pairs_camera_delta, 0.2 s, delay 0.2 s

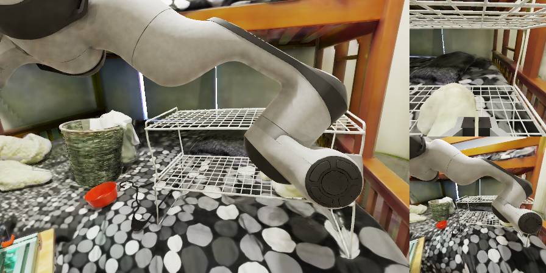R 247 66 549, 29 2 96, 96 3 -29, 3. Camera 491, -4 -95 -30

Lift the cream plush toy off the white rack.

position x=+12 y=+16 z=+11 rotation rx=+1.0 ry=+0.6 rz=+1.1 grip=-3
